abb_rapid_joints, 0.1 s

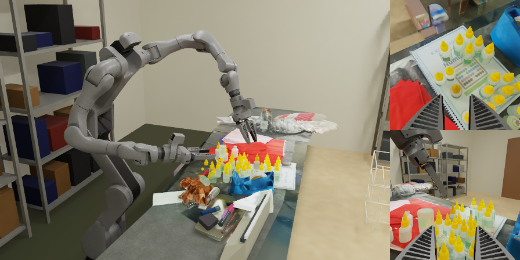R joints -78 -21 11 -118 17 -9 42, 493 -129 144, 73 67 -17, 68 -74 0, 60. L joints -63 35 130 -92 -127 31 18, 650 83 154, 44 -24 -86, -49 -87 -1, 40. Camera 979 -1666 850, -32 88 -34, 94 34 0
T_ROB_R: MoveAbsJ [-78.3,-21.4,11.1,-118.2,17.4,-9.0,42.5], vmax, fine, tool0;
T_ROB_R: g_MoveTo 60.2;
T_ROB_L: MoveAbsJ [-62.8,34.5,130.5,-92.2,-126.8,31.2,18.0], vmax, fine, tool0;
T_ROB_L: g_MoveTo 39.5;

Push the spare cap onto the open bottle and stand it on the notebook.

Stop;
